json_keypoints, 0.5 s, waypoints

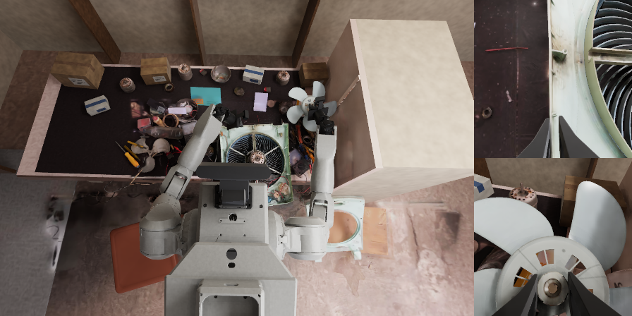R 700 -419 161, 89 13 -43, 17 -98 7, 27. L 597 -25 98, 4 -58 -81, -100 -5 -1, 8. Camera -5 -7 1304, 32 0 -95, 2 -100 1
{"right": {"points": [593.2, -433.7, 212.6, 696.3, -395.7, 159.1, 704.3, -441.4, 162.2]}, "left": {"points": [592.1, 44.4, 195.2, 583.1, -26.1, 97.6, 611.0, -24.7, 97.9]}}

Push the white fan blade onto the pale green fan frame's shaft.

{"right": {"points": [592.5, -432.7, 258.8, 699.3, -407.5, 209.1, 702.7, -427.2, 210.5]}, "left": {"points": [592.1, 44.4, 195.1, 587.1, -26.0, 97.6, 607.0, -25.0, 97.9]}}
